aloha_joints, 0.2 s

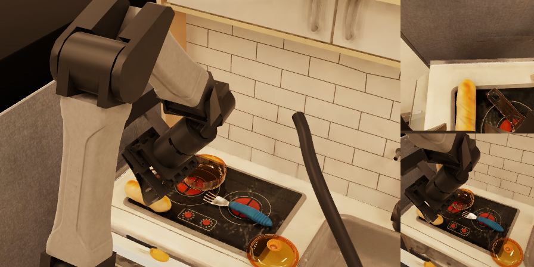R joints 4 110 61 -35 -40 -81, 328 98 39, 3 64 -77, 100 -5 0, 55. Camera -337 -393 743, 70 43 -57, 52 -85 0
[0.071, 1.928, 1.070, -0.614, -0.693, -1.415, 0.75]

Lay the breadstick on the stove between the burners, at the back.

[0.081, 1.945, 1.048, -0.563, -0.682, -1.380, 0.74]
